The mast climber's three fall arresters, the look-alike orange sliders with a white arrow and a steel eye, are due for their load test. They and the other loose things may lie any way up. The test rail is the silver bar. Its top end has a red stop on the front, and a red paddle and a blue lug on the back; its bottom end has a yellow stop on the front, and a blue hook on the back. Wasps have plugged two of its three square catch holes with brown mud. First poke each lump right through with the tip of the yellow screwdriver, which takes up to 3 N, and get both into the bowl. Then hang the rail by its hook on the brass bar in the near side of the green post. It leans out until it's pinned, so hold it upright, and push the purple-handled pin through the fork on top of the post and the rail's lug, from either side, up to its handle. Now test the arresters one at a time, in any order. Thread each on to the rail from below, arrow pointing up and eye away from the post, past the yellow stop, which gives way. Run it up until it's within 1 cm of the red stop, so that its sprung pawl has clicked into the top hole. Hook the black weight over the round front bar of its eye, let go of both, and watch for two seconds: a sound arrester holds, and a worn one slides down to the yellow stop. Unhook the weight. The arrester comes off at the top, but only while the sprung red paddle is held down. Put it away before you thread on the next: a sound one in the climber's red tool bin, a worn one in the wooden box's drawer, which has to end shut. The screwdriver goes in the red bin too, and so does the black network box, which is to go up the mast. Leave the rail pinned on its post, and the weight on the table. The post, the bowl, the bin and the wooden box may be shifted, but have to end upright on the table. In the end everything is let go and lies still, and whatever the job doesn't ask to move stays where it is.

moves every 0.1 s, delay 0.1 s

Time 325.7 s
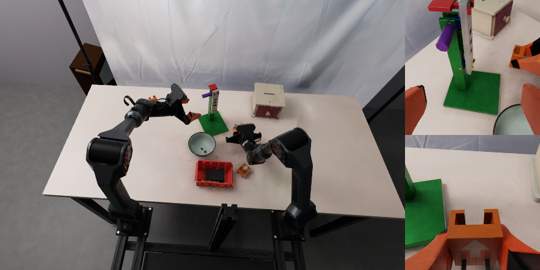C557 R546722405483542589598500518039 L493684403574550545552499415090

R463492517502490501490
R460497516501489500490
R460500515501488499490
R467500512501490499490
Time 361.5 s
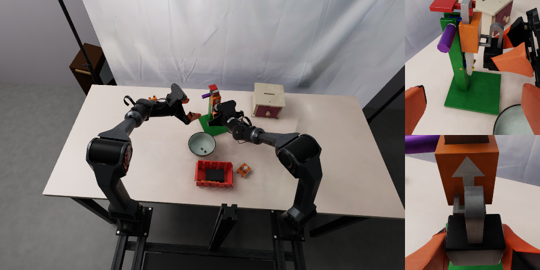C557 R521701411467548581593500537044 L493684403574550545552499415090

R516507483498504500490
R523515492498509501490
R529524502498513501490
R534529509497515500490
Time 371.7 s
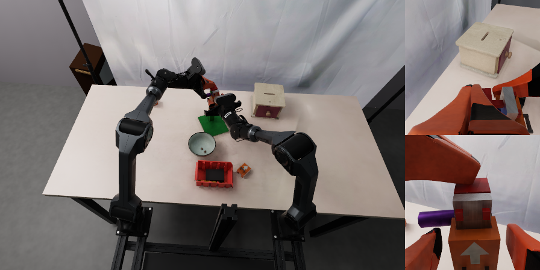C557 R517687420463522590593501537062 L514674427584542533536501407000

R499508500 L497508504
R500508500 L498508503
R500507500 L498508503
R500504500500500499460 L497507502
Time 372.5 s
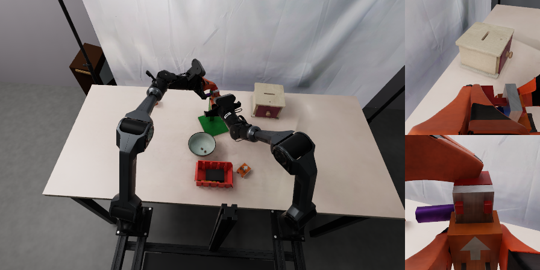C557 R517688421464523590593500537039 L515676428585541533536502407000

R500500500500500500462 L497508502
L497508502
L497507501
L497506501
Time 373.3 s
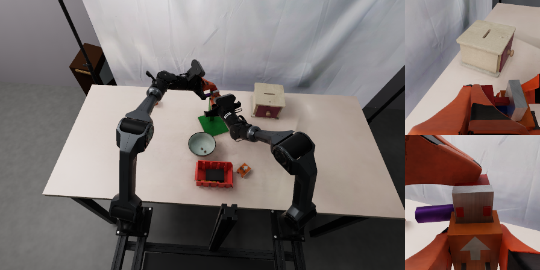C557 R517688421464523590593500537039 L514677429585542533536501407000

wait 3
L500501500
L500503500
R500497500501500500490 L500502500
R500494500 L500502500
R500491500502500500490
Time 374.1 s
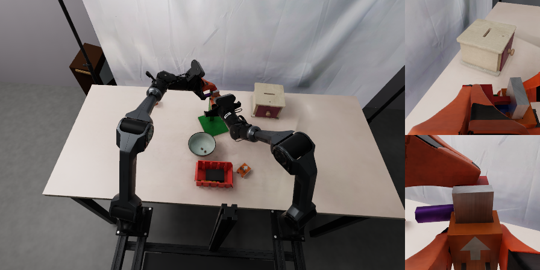C557 R517688421464523590593500537039 L514678429584542533536501407000

R500489500
R500485500
R500482500502500501490
R500478500503500502490
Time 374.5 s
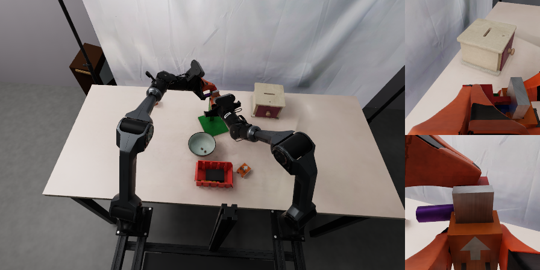C557 R517688421463524590593499538039 L514678429584542533536501407000

R500475501503500502490
R501473501502500502490
R501470501503501502490
R501466501504501503490
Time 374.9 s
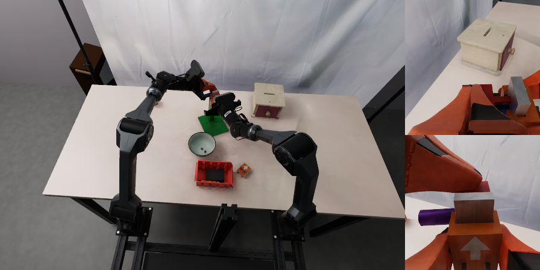C557 R516687420463526589592499539039 L514678429584542533536501407000

R501464501505501503490
R501461500505501503490
R501457500506501504490
R501453501507501504490
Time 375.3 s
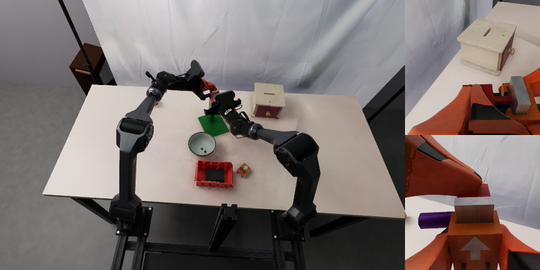C557 R517686420464529588592499538039 L514678429584542533536501407000

R501449501508501505490
R501445501508501505490
R501442502509501506490
R501443502510501506490
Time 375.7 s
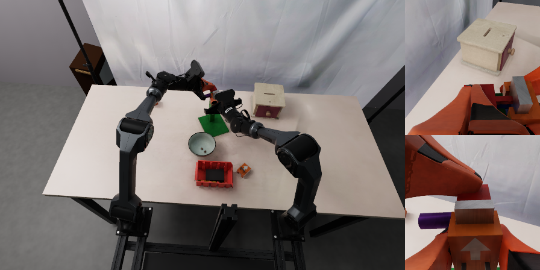C557 R517683420464531588592499538039 L514678429584542533536501407000

R501456501508501505490
R501469502506501503490
R501470502505501503490
R502471502505501503490
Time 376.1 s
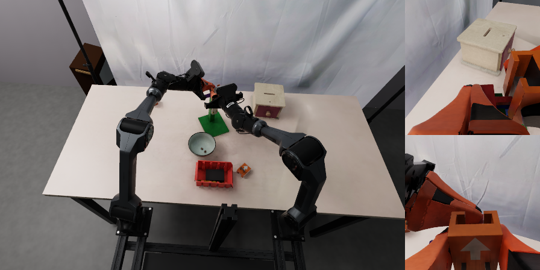C557 R516675420463527589592500539039 L514678429584542533536501407000

R502470502505501503490
R502470502505501503490
R502473502505501503490
R502474502506501503490
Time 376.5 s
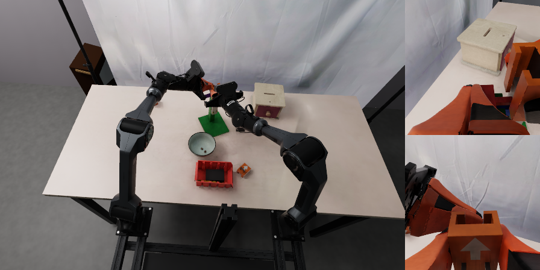C557 R516673420463527589592500539039 L514678429584542533536501407000

R502476502506501503490
R502477502505502503490
R502477502505502502490
R502477502506501502490
R502479502505501503490
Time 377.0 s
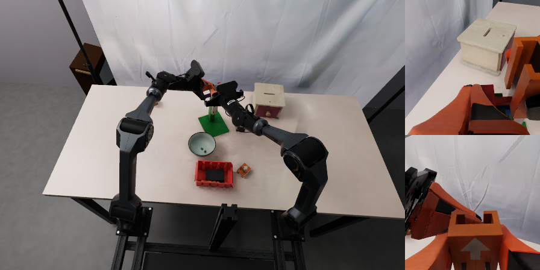C557 R516671420463526589592500539039 L514678429584542533536501407000

R501485502504501502490
R502491502503501501490
R502501500
R500510499
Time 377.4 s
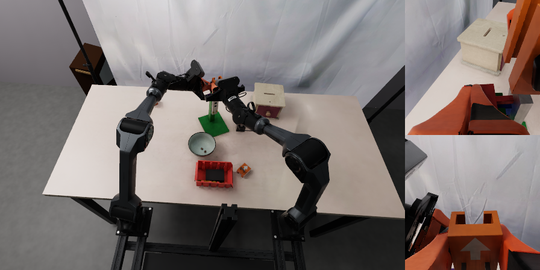C557 R517664421463519591593500537039 L514678429584542533537501407000

R500511499497499499490
R500511499497499499490
R499510499
R499508499
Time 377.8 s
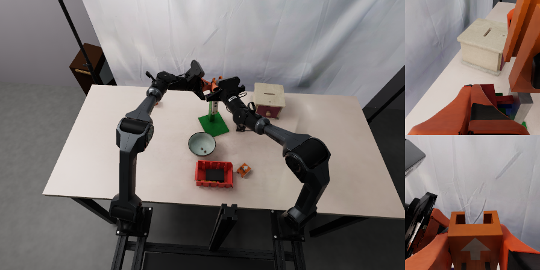C557 R517664421463519591593500537039 L514678429584542533537501407000

R499506499
R499505499
R499503500
hold
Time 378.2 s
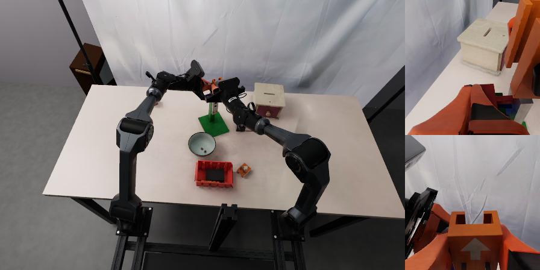C557 R517666421463521591593500538039 L514678429584542533537501407000

hold
hold
hold
hold
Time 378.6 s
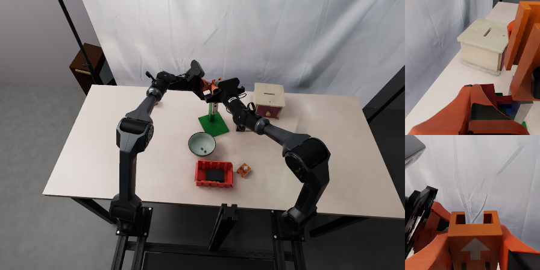C557 R517666421463521590592500538039 L514678429584542533537501407000

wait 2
R504501486497499499490 L502494497
R509503472493498498490 L504489493500499500500
R504508462489495499490 L504483492
R495510458487493502490 L503476491500498500500
R492508468490494502490 L503479493
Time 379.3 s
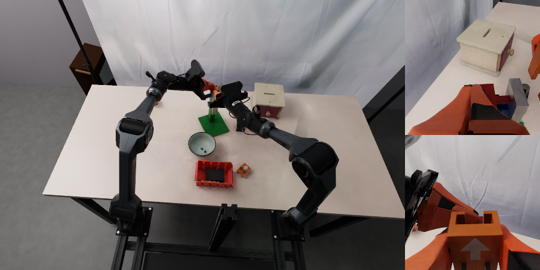C557 R519669413461530587592503540039 L514677428584542534537500407000

R489513468488493503490 L496477491
R488516466487493504490 L491472488
R490515468487493504490 L490468486501499500500
R490516466486494504490 L485468478
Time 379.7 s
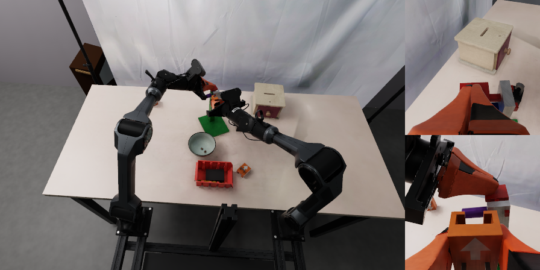C557 R516674403454540579588512545039 L513674425583545534538500407000

R490518463486493503490 L479471470501499501500
R491517464486494503490 L479474468
R490518463484495503490 L479486473501501501500
R489520462482495503490 L480497478501501501500
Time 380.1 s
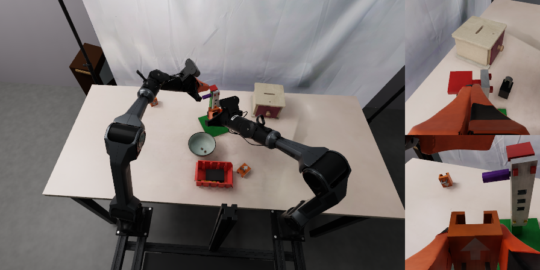C557 R513681393448550569585522548039 L507669417582547534539499408000

R491516469485496502490 L484500484
R491515471486497500490 L487509494501501500500
R490515472486497500490 L490515502
R490515472485498500490 L491518506502500499500
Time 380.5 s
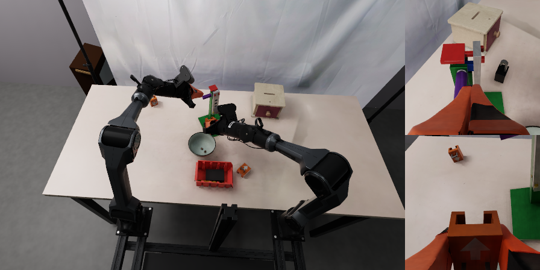C557 R510687384445560557583533546039 L501675413580550532538499407000

R490518468483497499490 L491523508
R491521464480498498490 L490525510501499499500
R493515474486498498490 L493513508
R495517473485500497490 L497505507
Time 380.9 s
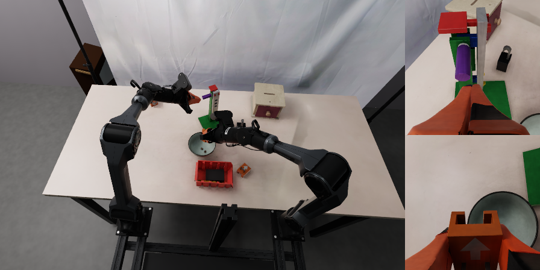C557 R507693373444571543582541540039 L498686414580551530536499407000

R497520469483500495490 L502500506502499499500
R499523464479502493490 L506496507
R502525461478502491490 L508494507
R505523463479504490490 L508490507
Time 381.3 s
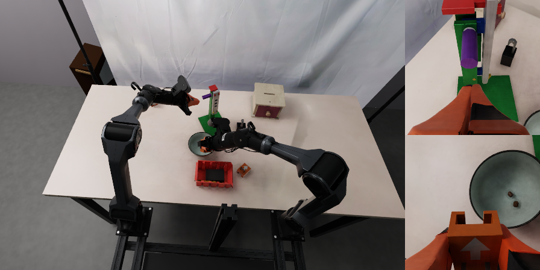C557 R506699364448581529585544529039 L498690416580552531537499407000

R507521466480505489490 L508487506502499498500
R505519472482506488490 L506487505502499498500
R503517476483506486490 L504488505502499498500
R503516480484507485490 L503488504502499498500
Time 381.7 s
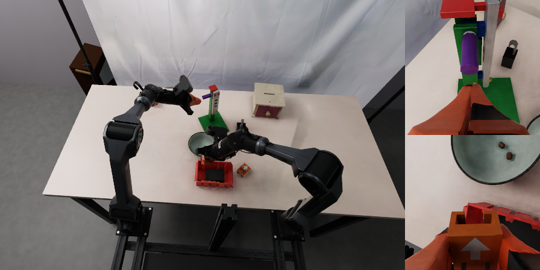C557 R507706353459591512591539515039 L500690417580552531537499407000

R503515483485508483490 L502488504
R505515486487509482490 L504488504502499498500
R507515488489509482490 L505488505502499498500
R507519490491507484490 L506490505
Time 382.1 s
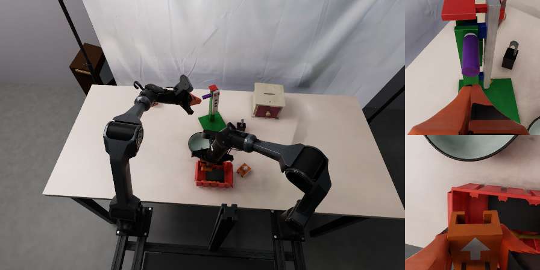C557 R508711349476597500597524501039 L500689417580552531537500407000

R506523493493505485490 L506492504
R504528495494503488490 L506492504
R503531496494501489490 L506492504
R503527496495500491490 L505492504
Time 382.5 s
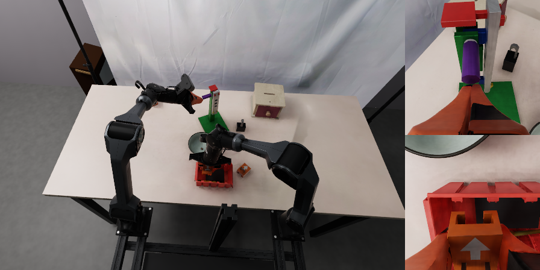C557 R509718348490599494599510493039 L501689418580551531537500407000

R503522496496499493490 L504492504
R502514496497499495490 L503493503
R501509496498499496490 L502493502
R501504496499499497490 L502493502
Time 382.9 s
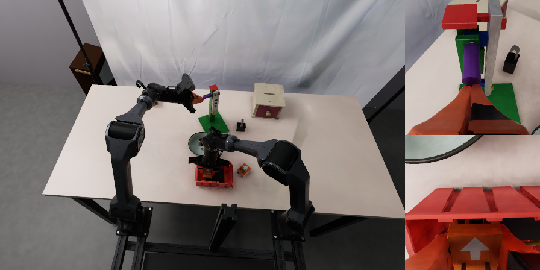C557 R509725348496599489600503493039 L502688418580551532537499407000

R502502496 L502493502
R502501497 L494493499
R502501497 L485494495
R502501496 L479495490
